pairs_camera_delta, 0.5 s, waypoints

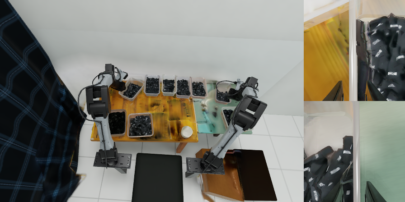R 554 -36 1108, 0 5 100, 96 28 -2, 25. L -207 -96 1126, 30 15 94, 87 36 -33, 25. Camera 969, 1 -52 -86

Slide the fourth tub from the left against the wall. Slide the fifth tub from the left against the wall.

R: position x=+0 y=+1 z=+0 rotation rx=-0.6 ry=-0.2 rz=-0.3 grip=-25 | L: position x=+2 y=+1 z=-3 rotation rx=+0.3 ry=+0.1 rz=-0.1 grip=-25
